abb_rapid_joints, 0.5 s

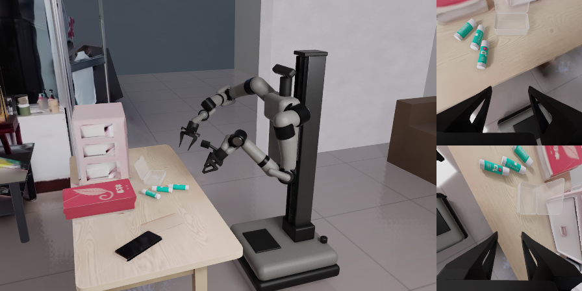R joints -42 61 -42 -134 19 62 -28, 516 -135 142, 48 23 -85, 85 -37 37, 44. L joints 14 8 -29 -149 13 89 19, 449 17 76, 64 -27 -72, -40 -92 -1, 69. Torso joints 391. Base. Camera 930 1670 824, -29 -89 -34, -95 31 0
T_ROB_R: MoveAbsJ [-41.6,61.3,-42.2,-134.3,19.2,61.7,-27.7], vmax, fine, tool0;
T_ROB_R: g_MoveTo 44.3;
T_ROB_L: MoveAbsJ [13.6,8.3,-29.3,-149.2,12.7,89.3,18.9], vmax, fine, tool0;
T_ROB_L: g_MoveTo 69.1;
Set_torso [391.3];
Set_base [0.0,0.0,0.0];

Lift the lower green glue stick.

T_ROB_R: g_MoveTo 44.9;
T_ROB_L: g_MoveTo 70.2;
Set_base [23.4,8.6,-0.3];
